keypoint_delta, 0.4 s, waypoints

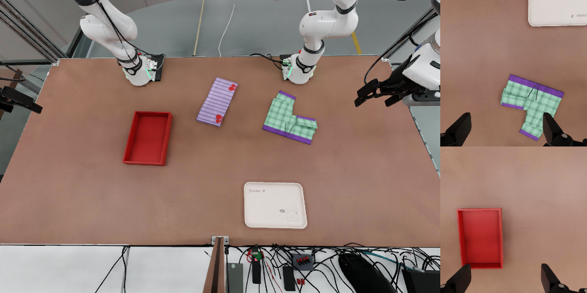R -602 448 280, 1 100 5, -100 1 5, 89. L 477 478 312, 3 100 2, -100 3 3, 89. Camera 939, -1 94 33, 100 2 0

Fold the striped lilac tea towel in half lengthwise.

R589572561484500545520502437 L399568600503498495490500483
